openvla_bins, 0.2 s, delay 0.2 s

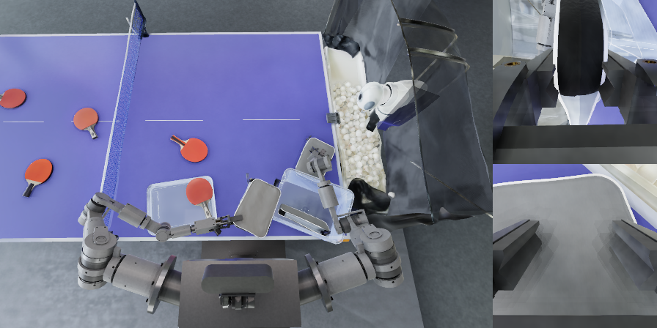R 460 -66 1508, 43 -24 87, 78 59 -22, 59. L -34 260 1165, 96 -15 21, -11 49 87, 26. Camera 1448, 0 -34 -94

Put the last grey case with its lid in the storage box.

128 128 128 128 128 128 207 167 117 107 93 114 149 51
